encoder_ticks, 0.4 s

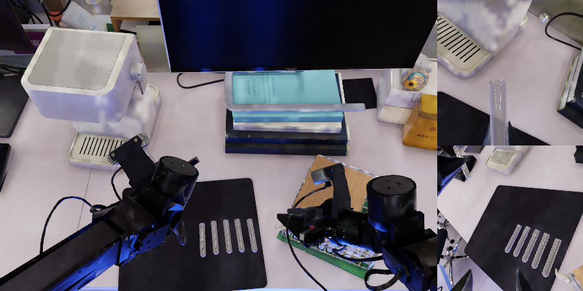R joints 17 72 44 -6 -41 18, 303 -90 181, 39 80 -45, 52 -60 -61, 30. L joints -36 89 64 -17 -41 -54, 400 152 173, 80 21 -56, 44 -84 32, 10. Camera 3 -1 866, 54 4 -84, 2 -100 -4
2241,2872,2554,1982,1587,2258,30,1642,3066,2778,1849,1578,1431,10

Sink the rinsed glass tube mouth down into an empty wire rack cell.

2352,2909,2480,2261,1717,2500,32,1592,3154,2975,1533,1595,1208,4
